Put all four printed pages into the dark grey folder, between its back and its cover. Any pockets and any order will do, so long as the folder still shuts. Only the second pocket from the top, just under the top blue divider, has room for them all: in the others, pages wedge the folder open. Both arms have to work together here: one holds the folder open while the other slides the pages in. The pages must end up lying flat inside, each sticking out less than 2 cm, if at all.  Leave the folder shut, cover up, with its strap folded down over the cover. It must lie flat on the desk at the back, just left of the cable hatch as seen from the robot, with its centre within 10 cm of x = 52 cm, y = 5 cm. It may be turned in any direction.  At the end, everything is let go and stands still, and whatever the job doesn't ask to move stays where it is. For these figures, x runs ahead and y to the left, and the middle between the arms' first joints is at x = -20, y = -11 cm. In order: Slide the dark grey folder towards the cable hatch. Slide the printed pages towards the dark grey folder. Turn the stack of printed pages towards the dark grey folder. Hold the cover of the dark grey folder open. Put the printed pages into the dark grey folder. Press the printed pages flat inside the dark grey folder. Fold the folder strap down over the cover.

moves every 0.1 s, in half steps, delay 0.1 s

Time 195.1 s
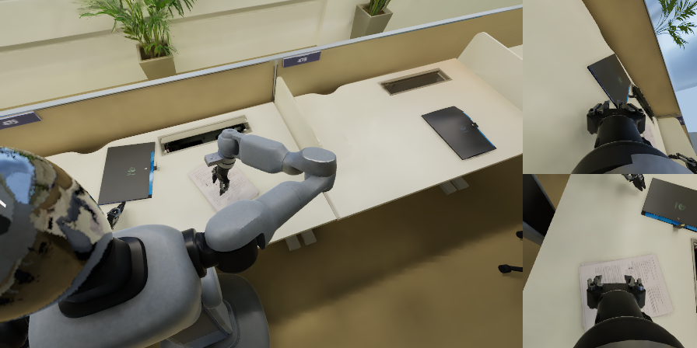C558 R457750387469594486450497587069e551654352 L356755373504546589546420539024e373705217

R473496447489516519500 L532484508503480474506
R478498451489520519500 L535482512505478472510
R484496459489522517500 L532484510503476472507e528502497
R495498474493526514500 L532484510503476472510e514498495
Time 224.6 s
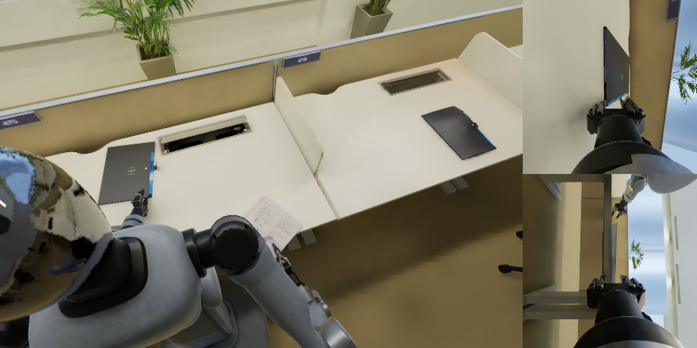C558 R520760328450500587500400500043e547672241 L374755387483544588491410543045e367709230

R498502500500500500462 L500500502500498500460
R500502498500500500473 L500500502500500500467e490498505
R500500498500500500492 L500500500500500500487e490498503
L500500500500500500495
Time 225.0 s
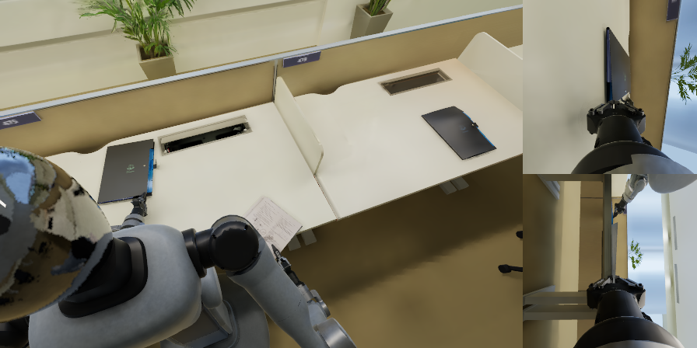C558 R519760329450499587500400499006e546673241 L374754387482544588491410543006e367709231

L500502500500500500495
L500502500500500500495
R500502500498500500506
hold
hold
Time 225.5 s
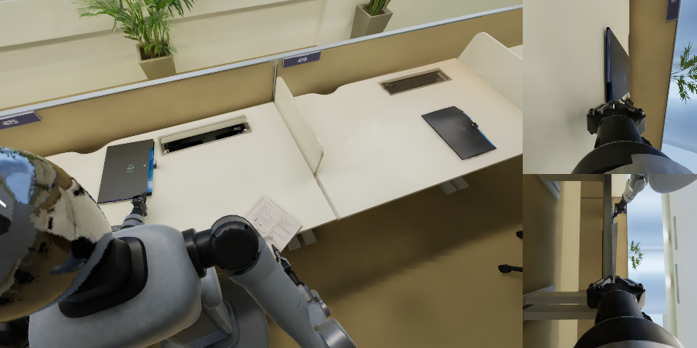C558 R519760329450499587500400499006e546672241 L374754387482544588491410543006e366709231

hold
hold
R500470500 L500492500508498494495
R500440500 L498484500519496487495
R500448500 L496492496512496491496
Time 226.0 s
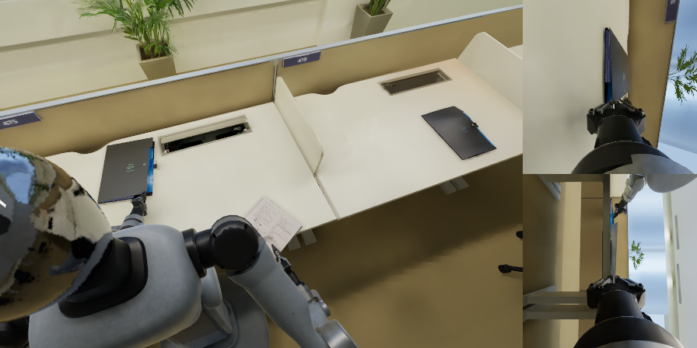C558 R519758328450501587500400501006e547669239 L374753388483540590488408538005e367709230

R496446506 L494494494512496493496
R492434510 L496484498521496489496
R479428521504496498500 L494484496523496487496
R466434532504494496500 L494484496521494487497e504498490
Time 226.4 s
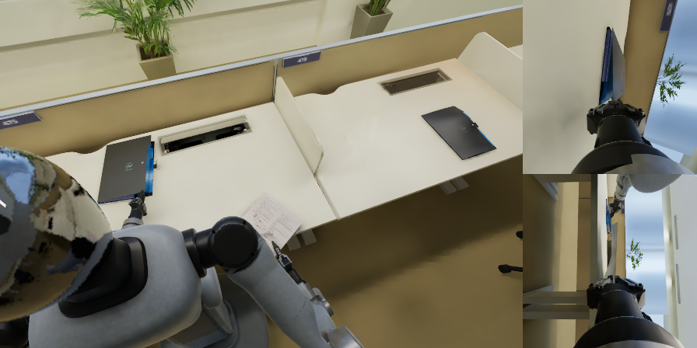C558 R518747329450501586499400501006e550659236 L374749387483529594480405525004e370709227

R475454527e499474488 L494492496512496493497e494498496
R469462528502496498500e497486490 L496492496510498495498
R460466538500494496500 L494482498514498491498
R454460546504492498500 L494484496514496491498
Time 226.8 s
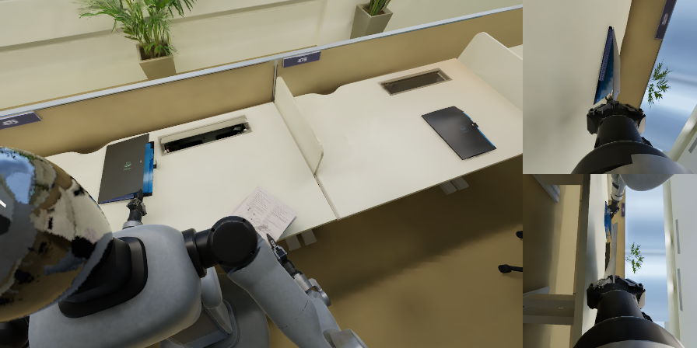C558 R512739335447503585496400501006e551654234 L372745387483519597473405513003e371709226

R450464548504492496500 L494486496512496493498
R448468547504492496500 L494486496512496493498e492498500
R445464549504492496500 L492484496512498491499e486498499
R464474534502494498500 L496492498506500494499
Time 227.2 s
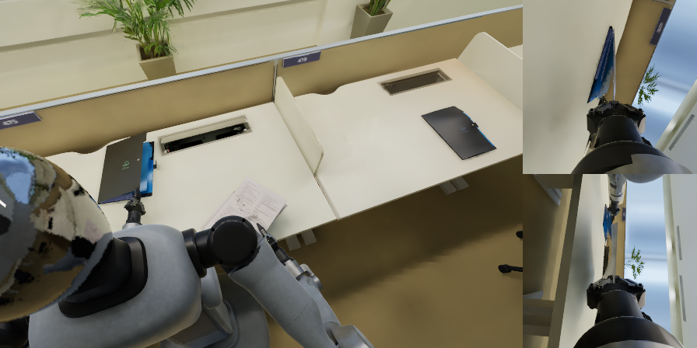C558 R502734344442505581492400501006e553652236 L371741387481510598467406503002e372709226

R462470536504494498500 L494488498504498494499
R454472544502492496500 L490484496506498492499
R445464551504490496500 L488478495508498490499e488496495
R462472536504494498500 L492482498506500494499e484496499
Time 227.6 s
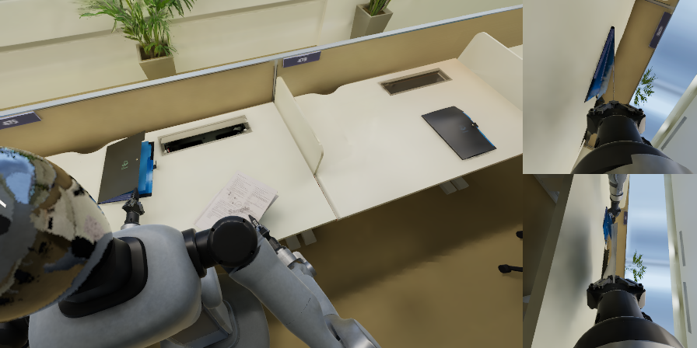C558 R494731351438507578489401500006e555653238 L370740386480507598462408499002e371708225

R462474536504494498500 L494480500506500494499
R454476544502494496500 L492472500508500492499
R445466553504492496500 L490470497508500490499
R462472536504494498500e515512527 L494476498506500494499
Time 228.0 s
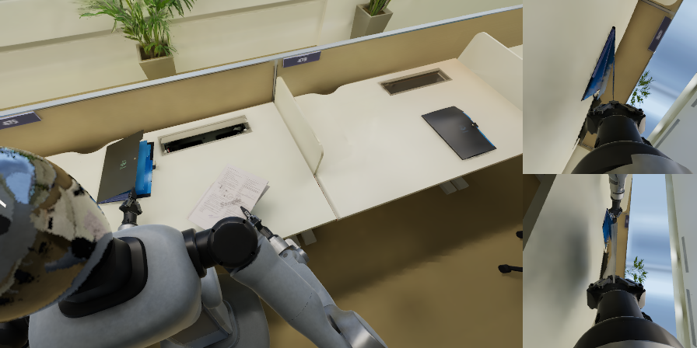C558 R486728359435509576485401500006e557656242 L368737385481504598457410495002e369708225

R462474536504494498500e517514529 L492476496504500494499e484494493
R452480542500492496500 L488474495504502490499e482492491
R441470551504490498500 L488472495506502490499
R458474532504494500500 L494478498504500494499
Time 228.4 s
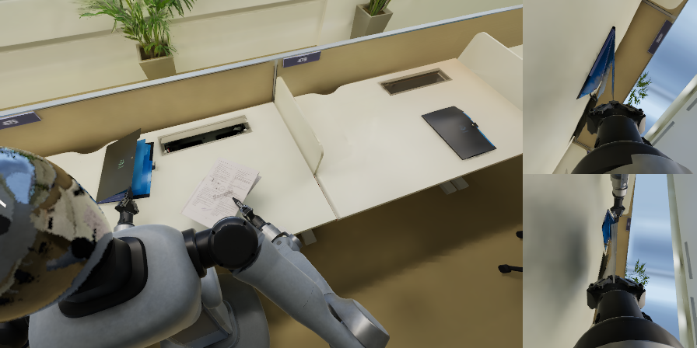C558 R477725367432511572482402499006e560659248 L365735385481503598452412493001e367707224

R460478534502494498500 L492478496504502494499
R452482542500492496500 L488476495504502492499
R441470551504490496500 L484476495504502492499
R460478532504494498500 L492480498502502494499
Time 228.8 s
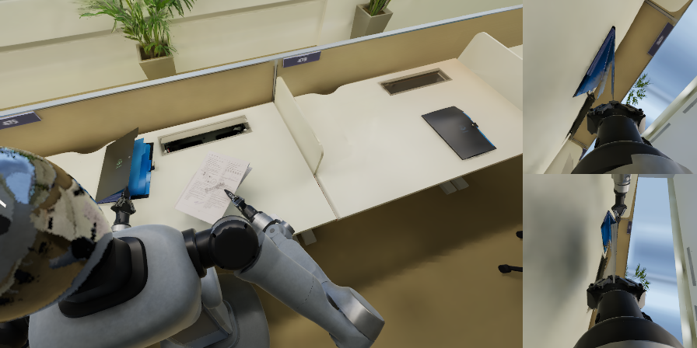C558 R469722374429514569479402498006e561665255 L363732384482502598448415492001e366706222

R460480534504494500500 L490480496502502494499
R450486542500492496500 L488476495502502492499
R443478553502490496500 L484476493502504492499
R460478534504492500500 L490480496504502494499
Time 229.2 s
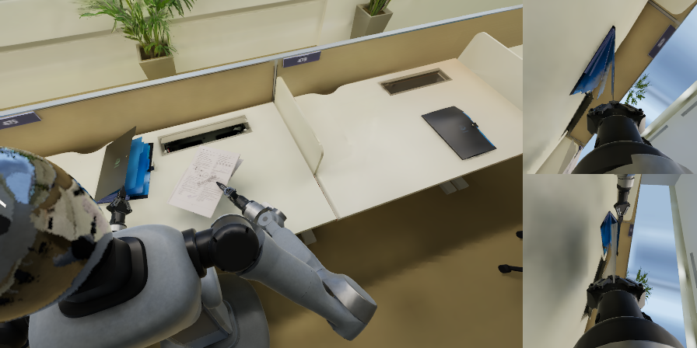C558 R460720382426516565476403497006e561672263 L360730383484502599444418492001e364705221

R460484534504494498500 L492482496504502494499
R452492542500492496500 L490478496502504492499
R441480551502490496500 L484478495502504492499
R462484536502494498500 L490480496502502494499
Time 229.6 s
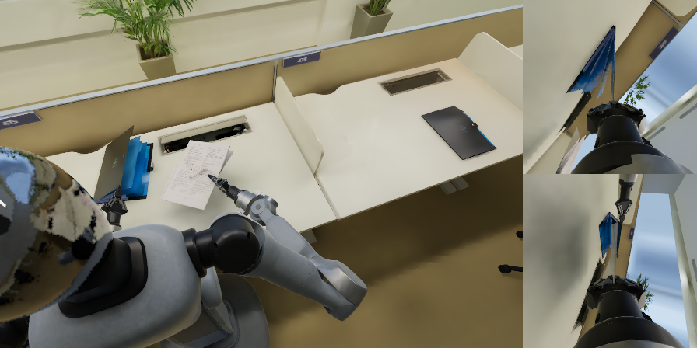C558 R451719390423519561473404495006e560679274 L358728382486501599439421493001e362703219

R462486534502494498500 L492482496502502494499
R452494542502492496500 L490478496502502492499
R443484553504492496500 L486478495502504492499e509498488
R462488536502494498500 L492482496502502494499e519500489
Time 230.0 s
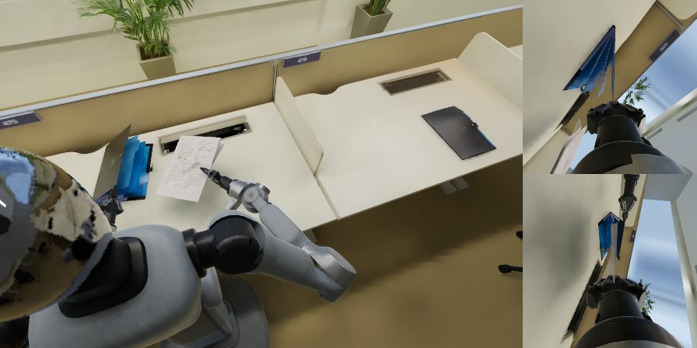C558 R442718398421521557470405493006e557686285 L355726382488501599436424493001e361702218

R460486536502494498500 L496486498
R452494544500492496500 L504488498
R445484549502492498500 L504490498
R462488536 L504490500
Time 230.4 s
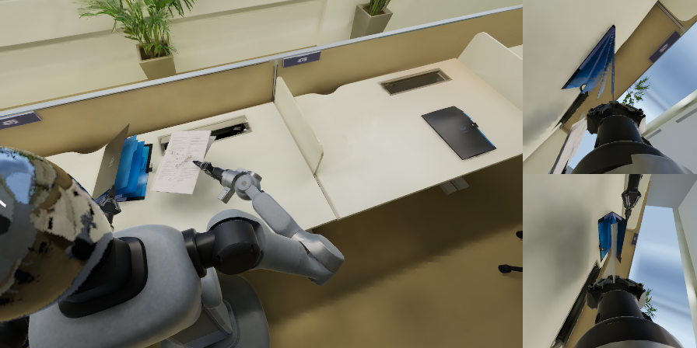C558 R434717406419524553467406491006e552692296 L354725381488501599434425493001e363702217

R467490528500496500500 L504490500e522506497
R467494526500494498500e480512543 L504490500e526506497
R471488529 L502492500
R475492523500496500500 L500496500
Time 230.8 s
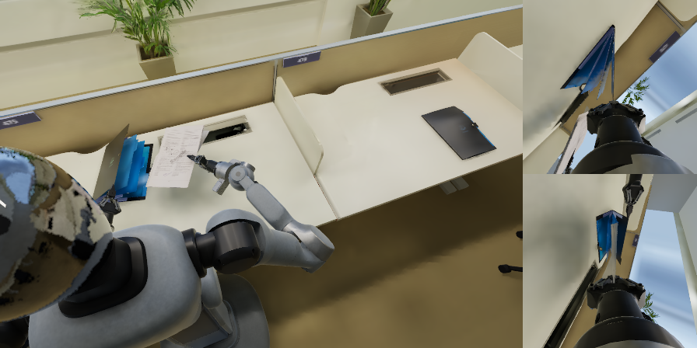C558 R427716412418525551465407490006e547695304 L354724381488501599434425493001e365703217

R479494515
R483490515502498500500
R486494509
R486492509 Le520506499
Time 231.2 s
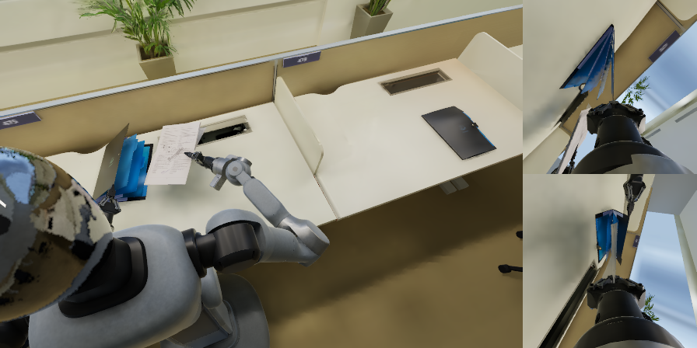C558 R424716415417526549464407489006e545696309 L354724381488501599434425493001e366703217

R486494509500498500500 Le520506499
R486492509
R488492509
R490494503
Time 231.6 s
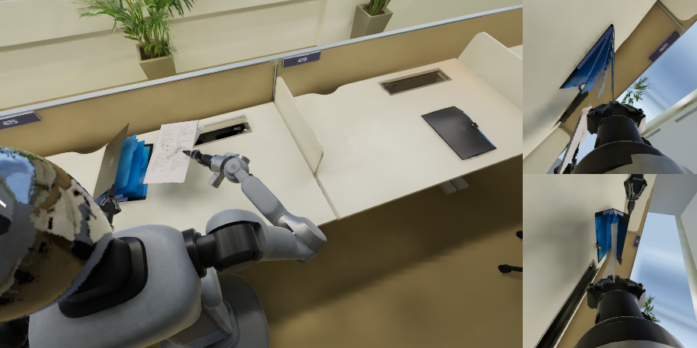C558 R422716416417527549463408489006e543697311 L354724381488501599434425493001e368704217

R494494502
R496494502
R496494500
R498496500
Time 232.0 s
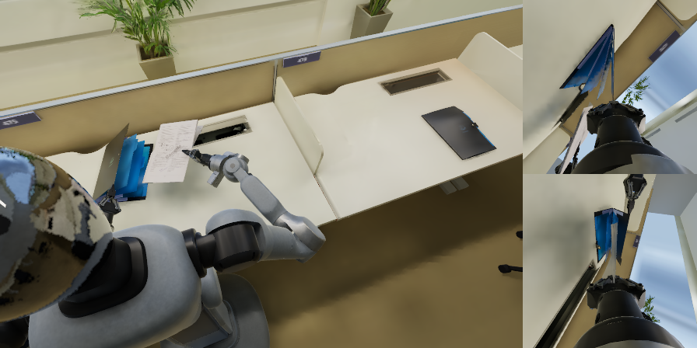C558 R421716417417527548464407489006e542698312 L354724381488501599434425493001e368704217

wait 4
R472512495
R444524491
R454520490
R458518494
R448524495
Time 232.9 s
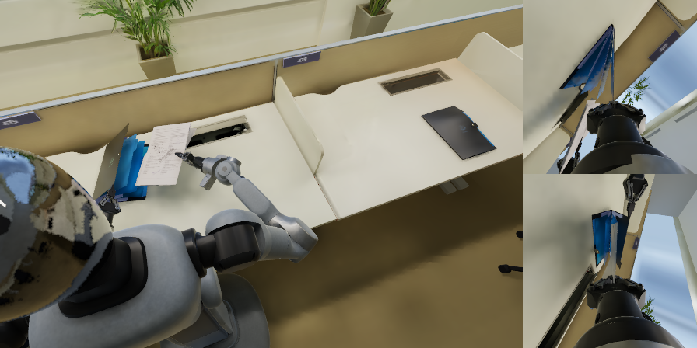C558 R413719415416526548464407489006e536701313 L354724381488501599434425493001e368704217

R456520490
R458522492
R448526495500500500500
R456520492
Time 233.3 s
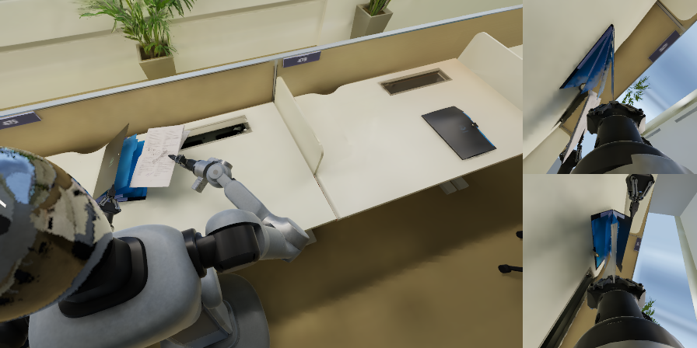C558 R404723414416526548464407488006e530705314 L354724381488501599434425493001e368704217

R458520494
R448526497
R456520492
R464520500496496502500
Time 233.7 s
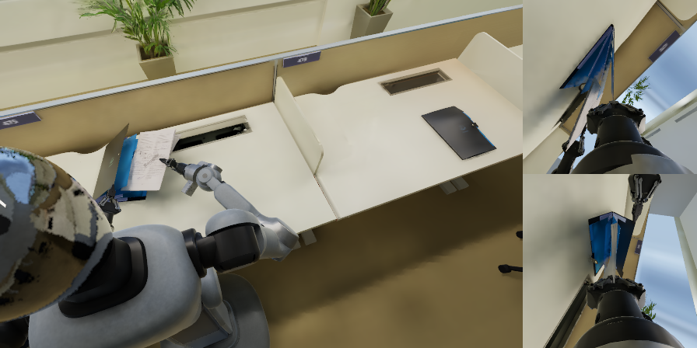C558 R393727412416526548465407489006e522708315 L354724381488501599434425493001e368704217

R456524508496494502500
R446528507494492502500
R447528511492490500500
R453528518492488500500
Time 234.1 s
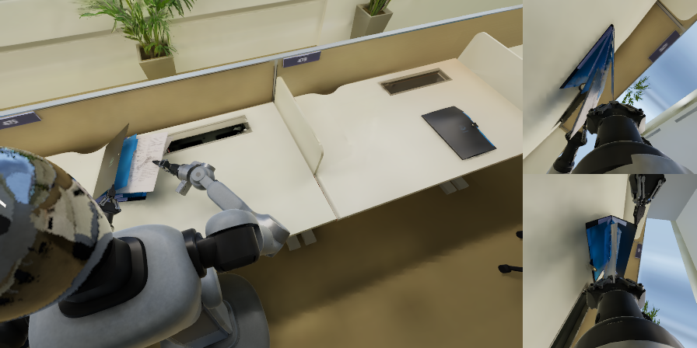C558 R384732413413527542467406490006e515709320 L354724381488501599434425493001e368704217

R455526520492488502500
R461532518492490504500
R465532518492490504500
R471536517492490504500e476482547
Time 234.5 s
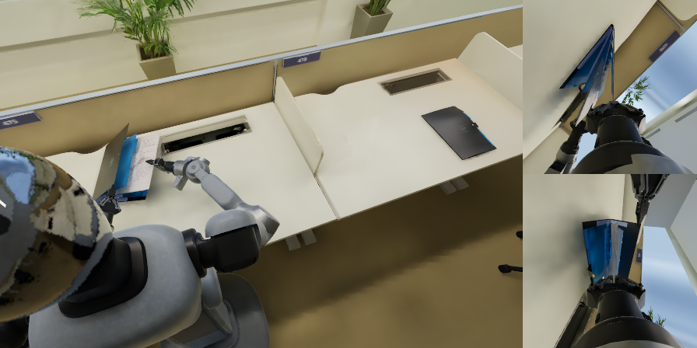C558 R375736416409526533470405493006e507708328 L354724381488501599434425493001e368704217

R475534521494492506500e478480549
R477540519494492506500
R477540517492492506500
R488526509496496502514
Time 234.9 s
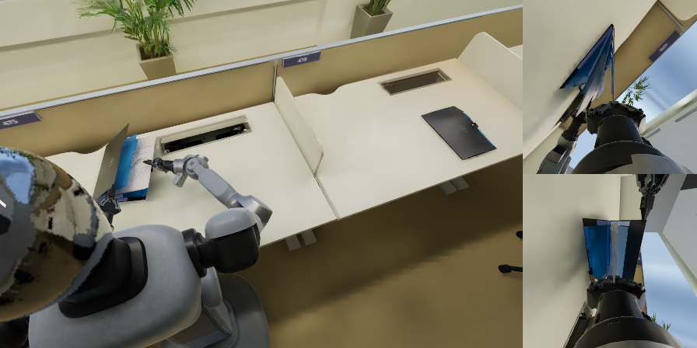C558 R368742419406522525476403496006e501705336 L354724381488501599434425493001e368704217

R500514508498500498510e499490516
R502506502500500500506e507492510
R506504504
R508508504
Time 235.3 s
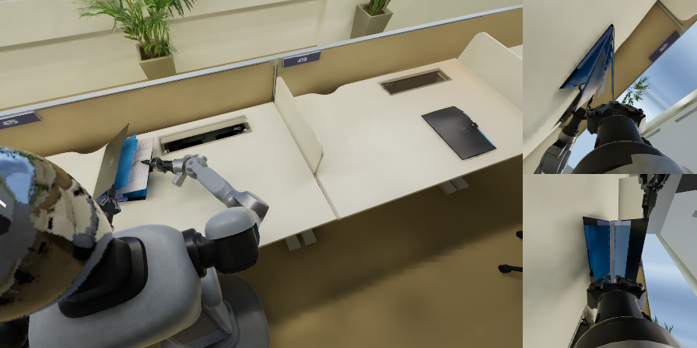C558 R367744419405522523477403497015e499703339 L354724381488501599434425493001e368704217

R506504502
R512502503500500498515
R516498503500500500515
R536492504500500500511
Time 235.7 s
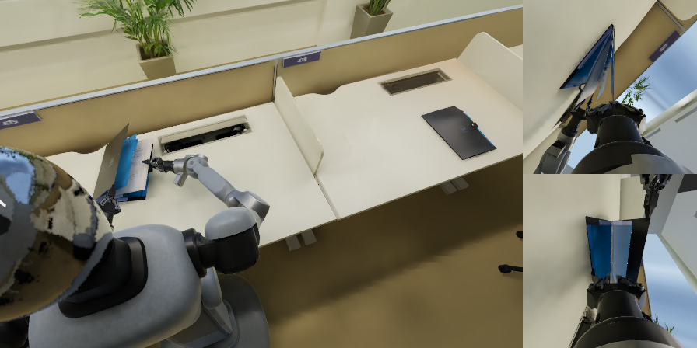C558 R368744420405522523476403496023e500703339 L354724381488501599434425493001e368704217

R554488505e556488505
R568484507e568482507
R566484505
R538490500
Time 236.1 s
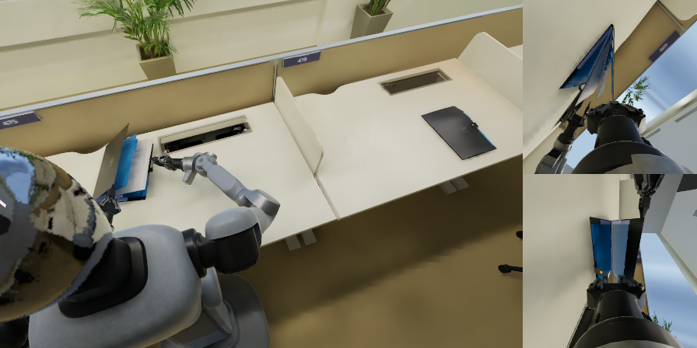C558 R379741421405522524476403497030e509701340 L354724381488501599434425493001e368704217

R532494500494502498500
R534492500490504497500
R528492503494504498500e532486506
R514500503486508495500e522488507
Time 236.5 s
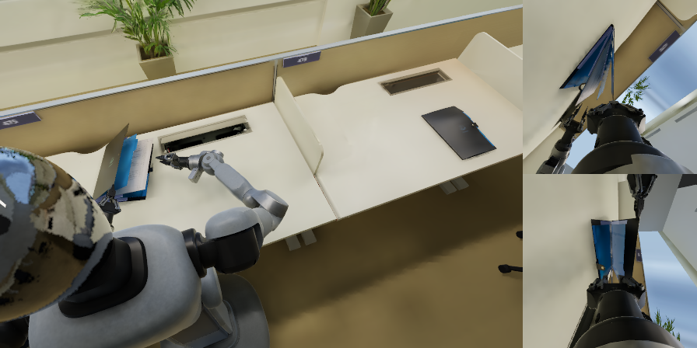C558 R387740422406525525475403501030e516700338 L354724381488501599434425493001e368704217

R506504500474512491500
R504498500470514490505
R504498502470514490505
R500500502468516490506
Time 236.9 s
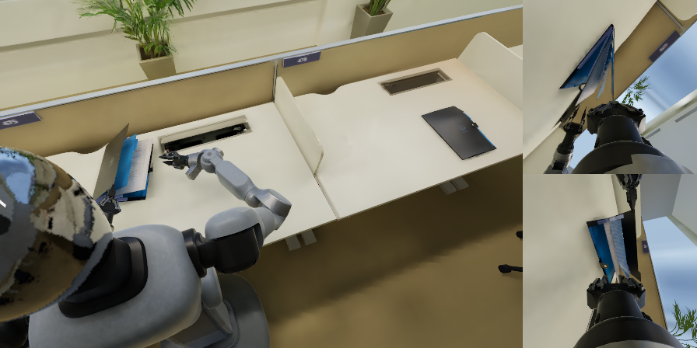C558 R389741423411536528469408522033e518699339 L354724381488501599434425493001e368704217

R496498502468516490500
R496494502470514490500
R498494504470516490500
R498496504468516490505
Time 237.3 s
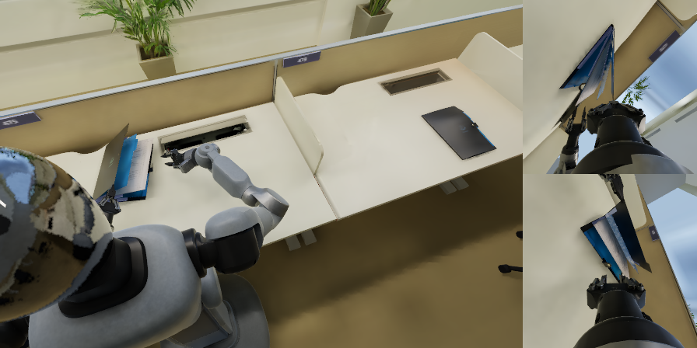C558 R391743423418551528465419547037e515699340 L354724381488501599434425493001e368704217

R496496504468514490505
R498496508470516490506
R498498508468518490500
R496500504468516490509
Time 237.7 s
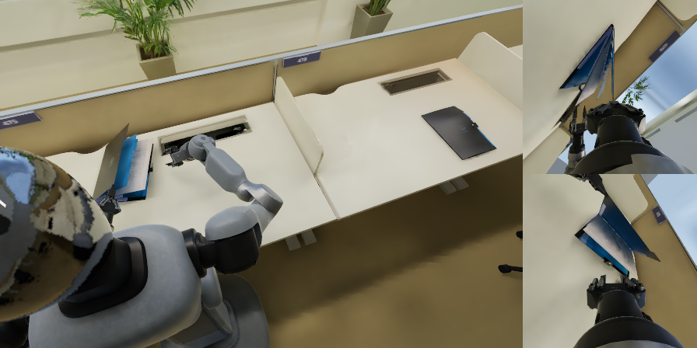C558 R391744424426564523466436569043e509698344 L354724381488501599434425493001e368704217

R494498506468516490508
R492502506468516490518
R490500505468516490514
R490502505469516488521
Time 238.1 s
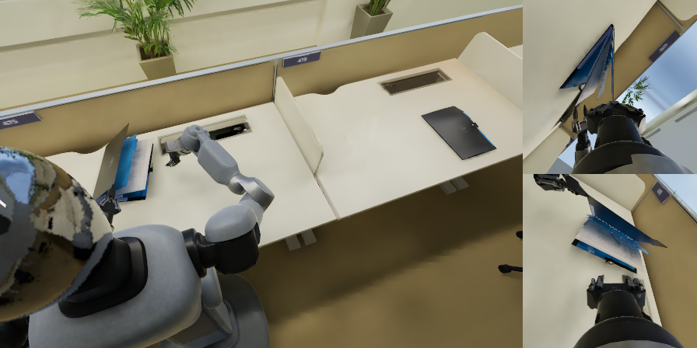C558 R391744424434574515472457586058e501696349 L354724381488501599434425493001e368704217

R490502507469516488515
R490502505468516490522
R490504505466516490515
R492504506467518488521e460452544
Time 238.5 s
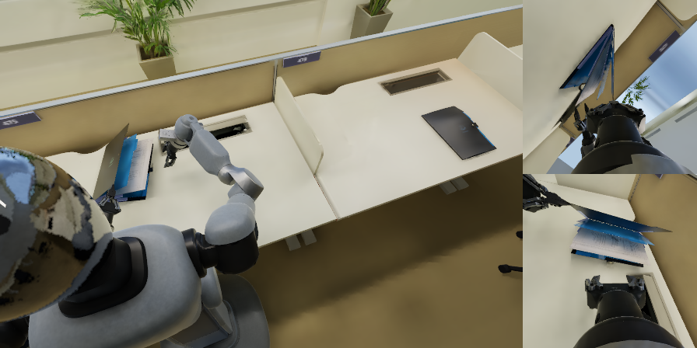C558 R390745425442581504480481596083e492690356 L354724381488501599434425493001e368704217

R490502505469518488515e462446546
R500506506482508491509
R500504502496502496500
R500504498
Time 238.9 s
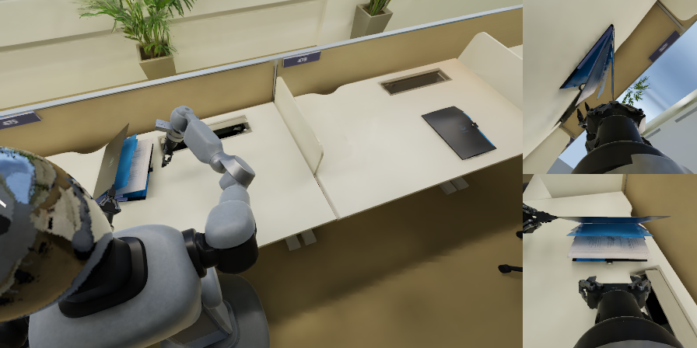C558 R388745426446584494488499599101e485683362 L354724381488501599434425493001e368704217

hold
hold
hold
hold
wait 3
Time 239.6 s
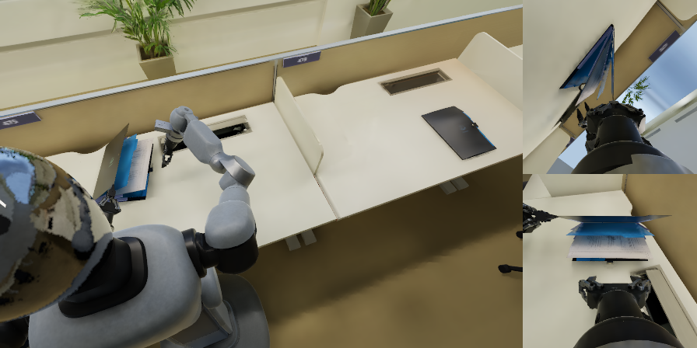C558 R388746425447585495488499599101e485683362 L354724381488501599434425493001e368704217

R480504499
R462510496
R450510491
R452508494
R454508496e465476510
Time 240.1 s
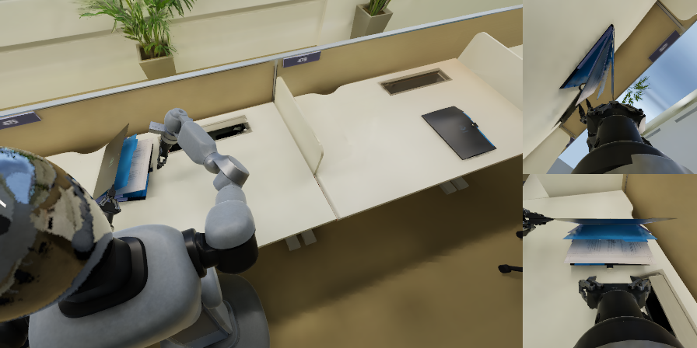C558 R381748425447585495488499599101e479682362 L354724381488501599434425493001e368704217

R452508496e465474512
R458512498
R454510494
R454510494
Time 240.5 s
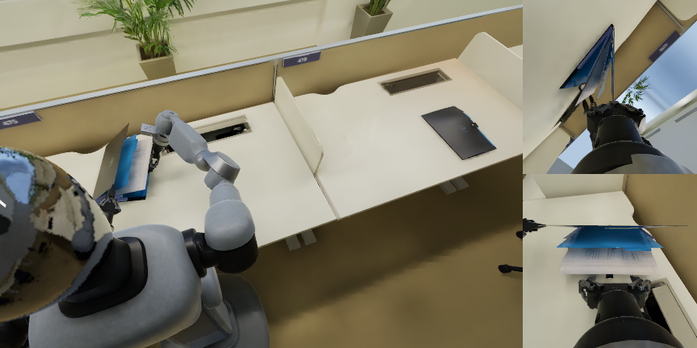C558 R372750424447585495488499599101e472678363 L354724381488501599434425493001e368704217

R452508496
R500498500
R558490511
R563490515
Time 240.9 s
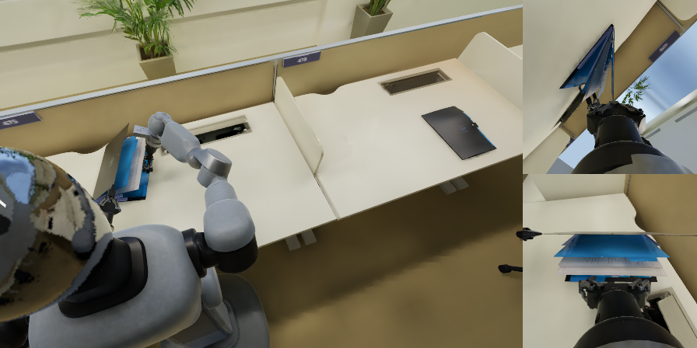C558 R368750423447585494488499599101e469675364 L354724381488501599434425493001e368704217

R548492506500502504492 L512516503499502514500
R542488500500504508492 L524532503497502526500
R540496502499510512475e572524494 L526548503495500526499e509508512
R526500501499512516479e565526487 L524548503495500526499e507508512
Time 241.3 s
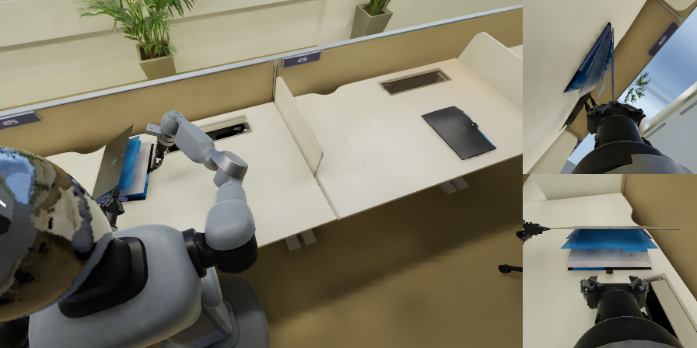C558 R378749424444583496491499600092e482679364 L358727381489500599443418494001e368704218

R520506495501510514468 L522550503491502526500
R516504495499512516478 L518552503489502525500
R516502497499514516468 L514554503487504523499
R516504499499514516478 L514558503481504523499
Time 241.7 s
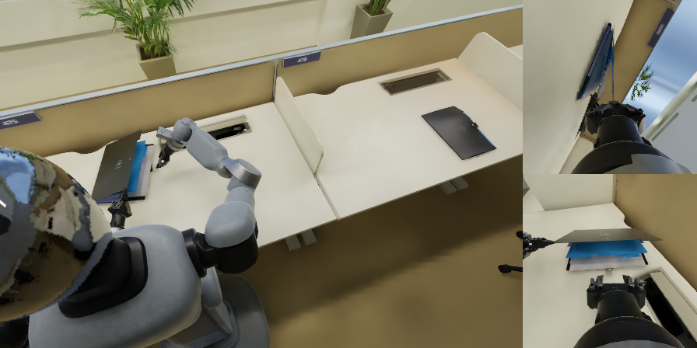C558 R382750424435576502500498600055e493686360 L363735382490503599460408499001e368705220

R516504497499512516468 L512558501475506523499
R516504497501512516478 L512554501471508521499
R518502499501514516468 L510540503471508519499
R518504497499512516478 L512530505471506517498
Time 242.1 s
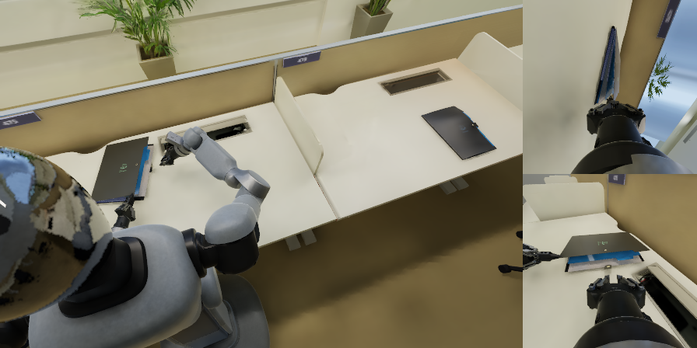C558 R385751424427568508510498599016e500692353 L365747382493521597475405519003e364704221

R510502499499508510490e523510483 L510532503469506516498
R506500500 L510530503469506516497
R502496500 L506514504484504509517e495504514
R500496502 L506498504498502502517e506504502
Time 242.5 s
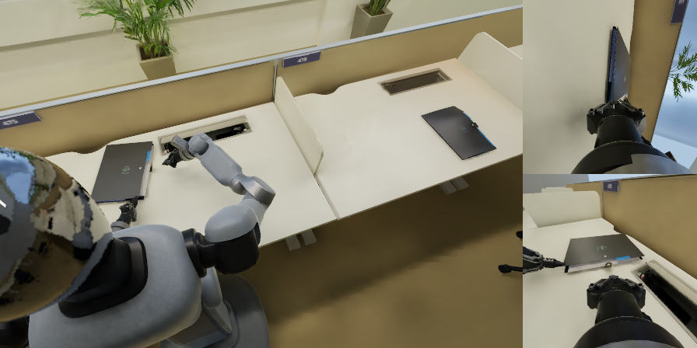C558 R387751423424564512515500599000e504695349 L367754382493541591487409540006e359704224

R502498502 L500498500500500500513
R502498502
hold
hold
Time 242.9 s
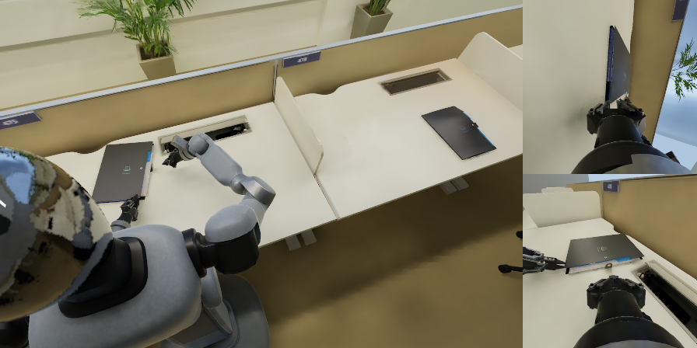C558 R387751423424564512515499599000e504695349 L367754383493541591488409540020e360704224

hold
L498496500500500500513
L498496500500500500513
L500496500500500500522
L502496500500500500515
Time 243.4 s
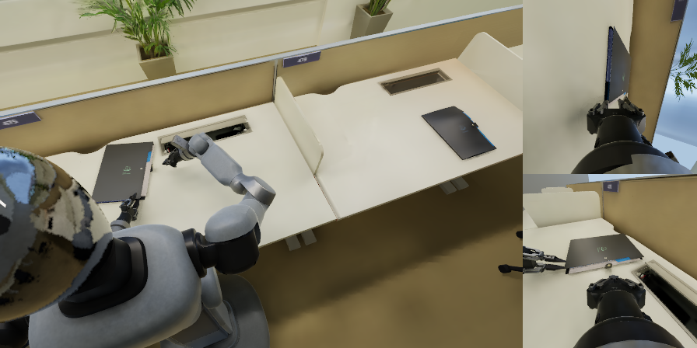C558 R387751423424564512515499599000e504695349 L367754383493541591488409540034e359704224

L503496478500500500509
L506496456
L507484442500500500505
L507468442502500500505
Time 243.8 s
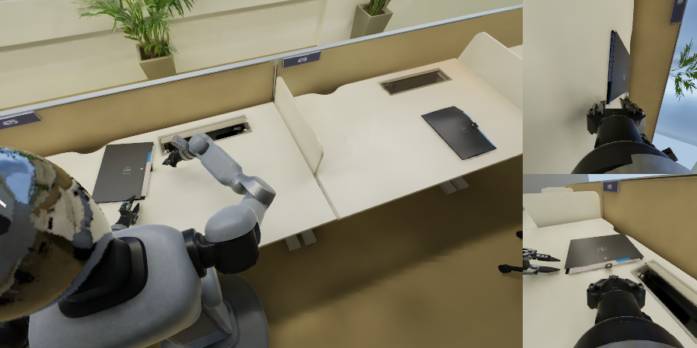C558 R387751423424564512515499599000e504695349 L367753377493542591488410541046e359702219

L509454446502500500514
Re504492508 L511448450500500500511e505466446
Re504492508 L508448456502500498507e506468452
L505466474
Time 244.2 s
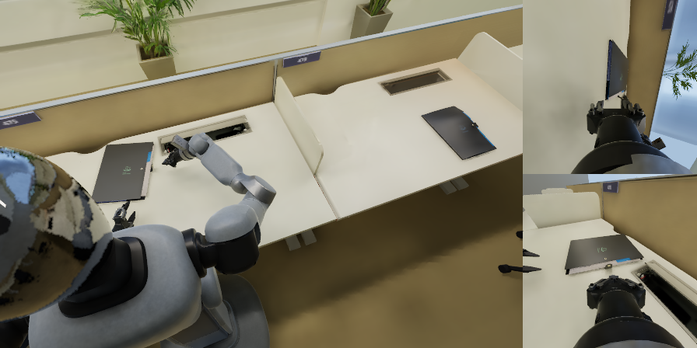C558 R387751423424564512515500599000e504695350 L369745365492542591488409541059e358695208

L505474478500500500512
L503472478500500500512
L505474478500500500508
L503478482
